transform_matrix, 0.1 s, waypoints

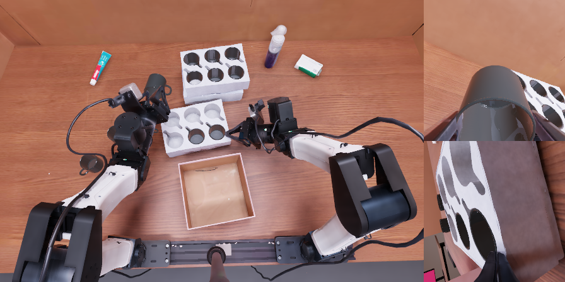R 343 -33 67, 21 83 -52, -9 -51 -85, 0. L 428 185 182, 97 -15 -19, -3 -87 49, 50. Camera 64 30 795, 33 -1 -94, -2 -100 0
right matrix: 0.974 -0.095 0.206 0.343 -0.225 -0.511 0.829 -0.033 0.027 -0.854 -0.519 0.067; gripper: 0.000
left matrix: 0.241 -0.031 0.970 0.428 0.473 -0.869 -0.146 0.185 0.848 0.493 -0.195 0.182; gripper: 0.050

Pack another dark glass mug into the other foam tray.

right matrix: 0.972 -0.134 0.193 0.337 -0.235 -0.535 0.811 -0.035 -0.005 -0.834 -0.551 0.057
left matrix: 0.436 -0.019 0.900 0.422 0.408 -0.887 -0.217 0.142 0.802 0.462 -0.379 0.200; gripper: 0.038
